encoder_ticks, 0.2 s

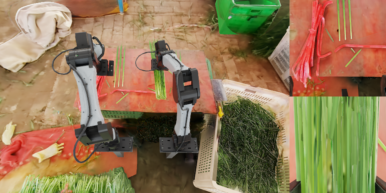R joints 13 115 89 -38 3 11, 472 -75 92, 44 6 -90, 5 -100 -4, 60. L joints 12 76 98 -83 6 12, 274 222 314, 49 1 -87, -1 -100 -1, 98. Camera -191 20 921, 47 -1 -88, 1 -100 1
2201,3351,3058,1616,2078,2171,60,2183,2912,3161,1101,2111,2179,98

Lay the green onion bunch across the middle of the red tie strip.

2262,3356,3040,1601,2136,2246,19,2183,2912,3161,1101,2111,2179,98
